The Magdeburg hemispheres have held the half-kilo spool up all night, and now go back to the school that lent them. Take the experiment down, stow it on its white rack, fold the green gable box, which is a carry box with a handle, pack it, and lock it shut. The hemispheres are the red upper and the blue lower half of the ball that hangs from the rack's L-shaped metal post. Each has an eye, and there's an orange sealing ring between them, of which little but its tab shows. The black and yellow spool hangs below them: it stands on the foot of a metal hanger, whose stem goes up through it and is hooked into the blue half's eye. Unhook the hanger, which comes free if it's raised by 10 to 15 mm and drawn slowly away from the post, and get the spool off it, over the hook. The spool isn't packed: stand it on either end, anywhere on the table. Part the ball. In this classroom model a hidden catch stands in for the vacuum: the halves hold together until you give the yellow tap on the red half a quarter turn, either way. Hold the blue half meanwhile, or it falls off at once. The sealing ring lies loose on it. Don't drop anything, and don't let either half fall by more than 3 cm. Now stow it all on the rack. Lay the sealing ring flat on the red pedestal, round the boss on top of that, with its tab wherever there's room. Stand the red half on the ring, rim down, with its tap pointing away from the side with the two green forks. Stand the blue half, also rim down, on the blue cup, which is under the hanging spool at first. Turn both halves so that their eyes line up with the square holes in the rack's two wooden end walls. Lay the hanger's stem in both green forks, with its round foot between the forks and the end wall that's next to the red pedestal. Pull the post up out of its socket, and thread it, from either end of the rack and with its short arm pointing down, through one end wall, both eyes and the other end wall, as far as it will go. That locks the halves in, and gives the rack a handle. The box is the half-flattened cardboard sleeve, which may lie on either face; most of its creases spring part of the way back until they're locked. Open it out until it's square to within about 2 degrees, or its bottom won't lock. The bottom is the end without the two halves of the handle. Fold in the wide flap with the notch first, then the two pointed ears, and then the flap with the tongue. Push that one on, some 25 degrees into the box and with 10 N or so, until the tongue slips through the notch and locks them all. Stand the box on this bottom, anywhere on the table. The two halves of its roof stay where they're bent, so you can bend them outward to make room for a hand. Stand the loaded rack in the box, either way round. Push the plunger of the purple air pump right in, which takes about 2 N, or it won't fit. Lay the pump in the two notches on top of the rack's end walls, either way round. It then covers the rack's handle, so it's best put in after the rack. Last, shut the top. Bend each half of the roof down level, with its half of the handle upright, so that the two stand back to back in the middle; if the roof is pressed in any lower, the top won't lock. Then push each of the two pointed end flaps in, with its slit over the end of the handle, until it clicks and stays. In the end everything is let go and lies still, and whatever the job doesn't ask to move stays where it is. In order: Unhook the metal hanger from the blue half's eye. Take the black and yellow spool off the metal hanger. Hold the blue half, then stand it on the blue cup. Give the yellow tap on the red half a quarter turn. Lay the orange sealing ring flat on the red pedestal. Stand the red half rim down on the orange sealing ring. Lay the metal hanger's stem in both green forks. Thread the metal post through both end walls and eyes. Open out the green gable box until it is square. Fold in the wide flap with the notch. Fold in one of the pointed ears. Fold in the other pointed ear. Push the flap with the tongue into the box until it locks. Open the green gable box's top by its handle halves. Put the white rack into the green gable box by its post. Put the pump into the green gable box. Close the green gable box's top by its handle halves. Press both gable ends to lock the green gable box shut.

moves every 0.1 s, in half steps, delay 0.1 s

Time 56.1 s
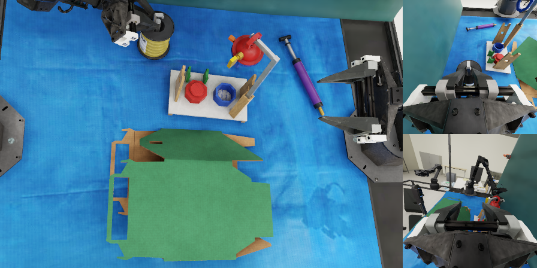C568 R581645319400503492492482598056 L512696379583554511513501401014

hold
hold
hold
L500500500500500500514
L500500500500500500513
L500502500500500500510
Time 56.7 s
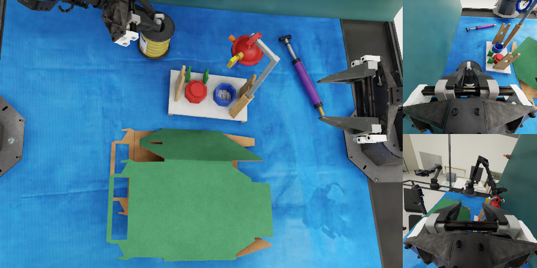C568 R581645319400503492492482598056 L513695380584553511512501401025

L496506498
L496506496
L496506496
L496508496
L494510494498498502500
L470494491
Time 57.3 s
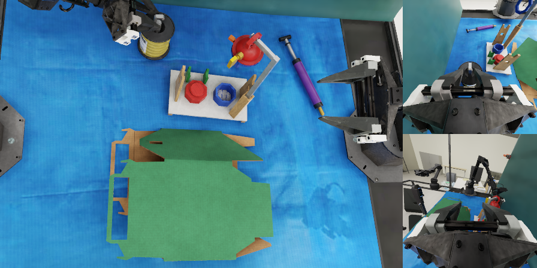C568 R581645319400503492492482598056 L512696380584553512513501401025

L445480487496498502500
L436468491504500508500
L438468495513502513500
L460476496536512532500
L476488499554516547500
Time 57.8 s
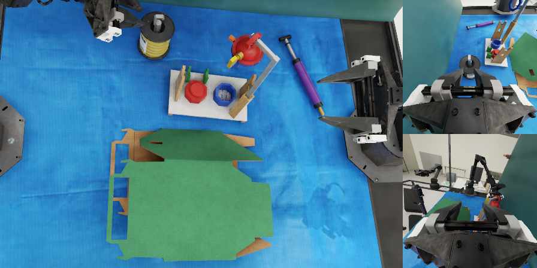C568 R581645319400503492492482598056 L501690378579560515510511401025

L484508495571520558500
L489522487581526560500
L488524493585526554500
L492518500588528546500
L496510504571524530500
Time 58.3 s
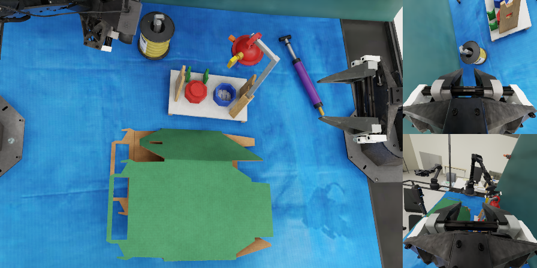C568 R581645319400503492492482598056 L498693377555571543478563425025

L498508502553522519500
L496508500543520512500
L496512498542522510500
L498514498548530508500
L498516502554536505500
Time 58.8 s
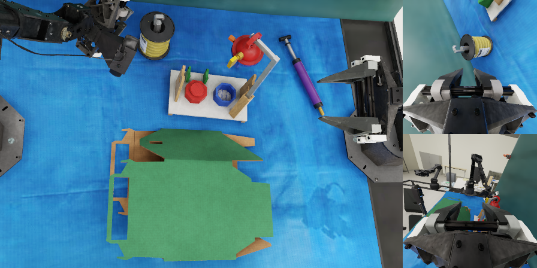C568 R581645319400503492492482598056 L496694378556558559460581458025

L500514500550540496500
L500514500543542490500
L500512498529542479496
L502514492519544471500
L504510498508548460500
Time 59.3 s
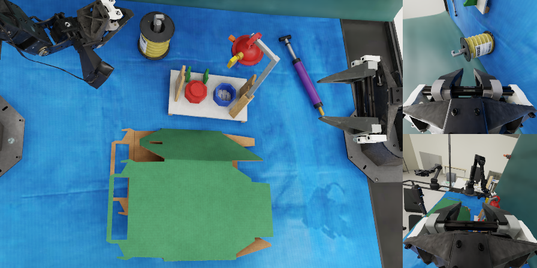C568 R581645319400503492492482598056 L496696380578533554461592499022

L506504502500552454500
L500506498491558447500
L495514484483564445500
L493514476484544463500
L495508476489522481500
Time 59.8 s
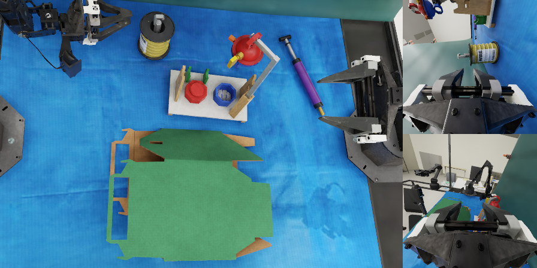C568 R581645319400503492492482598056 L496698380598503520496600505022

L501504480492510494500
L503500486492506496500
L502500492494504498500
L502500492494504498500
L502500492494502498500
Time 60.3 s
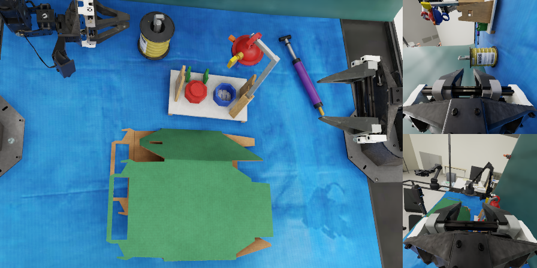C568 R581645319400503492492482598056 L496699379599502516498600504022

L502502492494502498500
L500502494494502498500
L500502494
hold
hold
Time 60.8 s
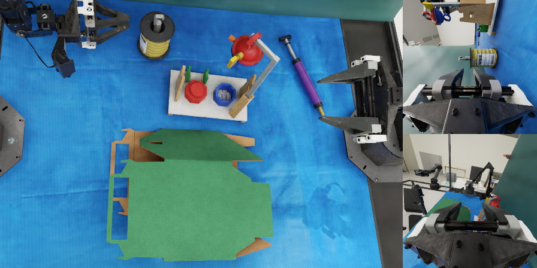C568 R581645319400503492492482598056 L496698378599501515499600501022

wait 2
L512502501502500500500
L526502501
L532502502
L532502504
L526500507
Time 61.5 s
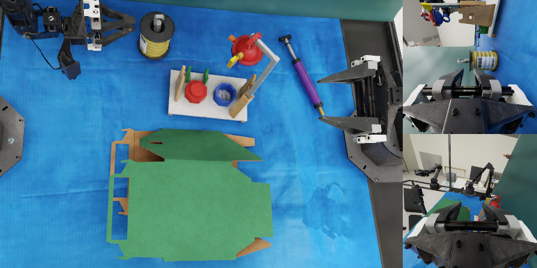C568 R581645319400503492492482598056 L501699378599501515499600501022

L524500507
L518500507
L518498507
L516498509
L516498507
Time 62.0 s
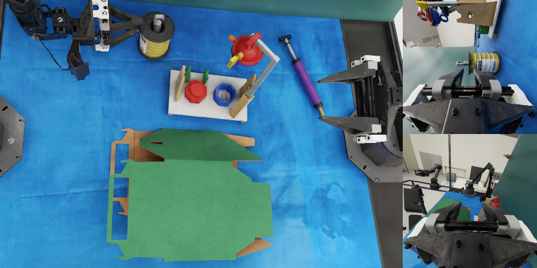C568 R581645319400503492492482598056 L504700378599501515499600501022

L508500504
L502500504
hold
hold
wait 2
L500500502500500500478
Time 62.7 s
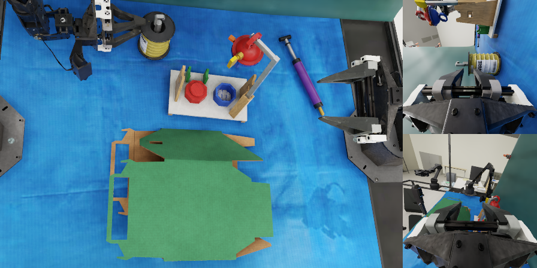C568 R581645319400503492492482598056 L505700378599501515499600501022

L500500502500500500478
L502498502500500500491
hold
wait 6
L498478496
L496458494
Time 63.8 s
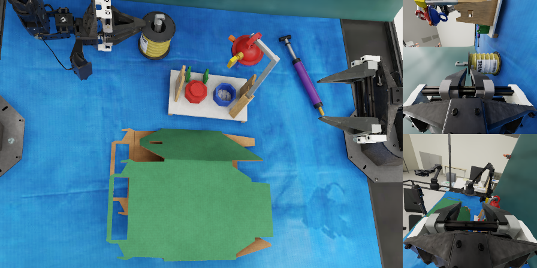C568 R581645319400503492492482598056 L505700379599502515498600501004

L496436494
L496420498
L498414500
L498416500
L500410504506500494497
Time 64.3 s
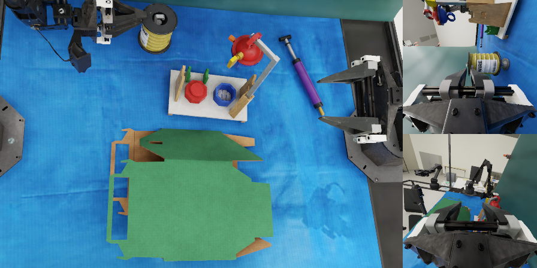C568 R581645319400503492492482598056 L505688378599504515497600499004

L502406508508500494497
L502406508508500494497
L502406508508498492497
L500410506508500492497
L500416504506500494497
